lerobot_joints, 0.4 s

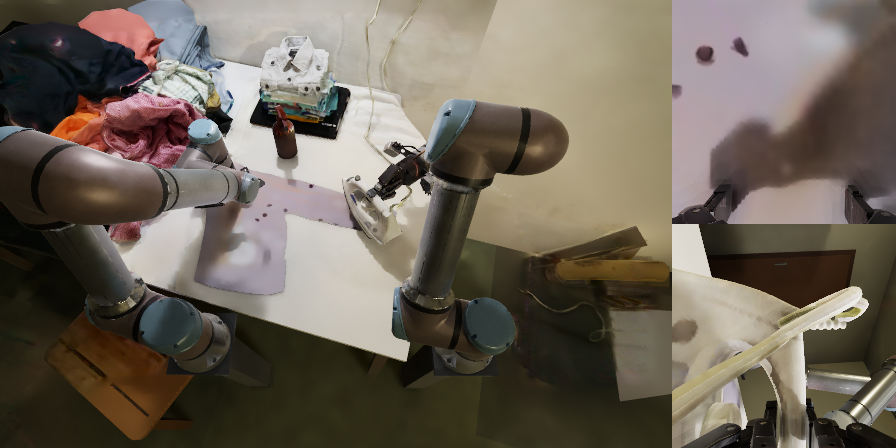R joints 78 -56 100 -43 -50 -87, 370 -112 155, -62 79 2, 6 2 100, 23. L joints 71 -75 128 -143 -90 -43, 466 321 5, 0 0 -100, -41 91 0, 87. Camera -192 -32 1053, 47 2 -88, 0 -100 -2
{"right_j1.pos": 78.1, "right_j2.pos": -55.5, "right_j3.pos": 100.0, "right_j4.pos": -43.0, "right_j5.pos": -50.3, "right_j6.pos": -87.1, "right_grip.pos": 26, "left_j1.pos": 70.7, "left_j2.pos": -74.7, "left_j3.pos": 127.8, "left_j4.pos": -142.7, "left_j5.pos": -90.2, "left_j6.pos": -42.9, "left_grip.pos": 99}

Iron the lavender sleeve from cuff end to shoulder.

{"right_j1.pos": 78.3, "right_j2.pos": -55.0, "right_j3.pos": 100.2, "right_j4.pos": -43.5, "right_j5.pos": -50.2, "right_j6.pos": -86.7, "right_grip.pos": 0, "left_j1.pos": 70.7, "left_j2.pos": -74.7, "left_j3.pos": 127.8, "left_j4.pos": -142.7, "left_j5.pos": -90.2, "left_j6.pos": -42.9, "left_grip.pos": 100}
